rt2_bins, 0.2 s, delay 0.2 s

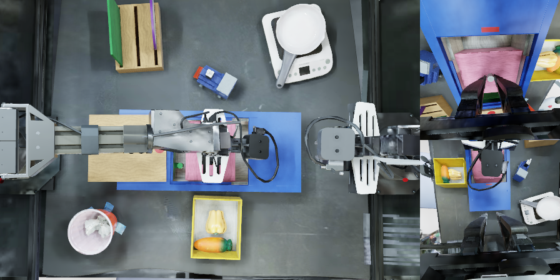R 2 -219 218, 0 45 -89, 100 -2 -1, 21. L 6 -9 85, -6 -4 -100, -100 2 6, 15. Camera -17 -1 848, 6 -1 -100, 0 -100 1

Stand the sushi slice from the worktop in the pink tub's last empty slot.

0 128 128 128 128 128 128 170 128 122 128 128 128 128 255
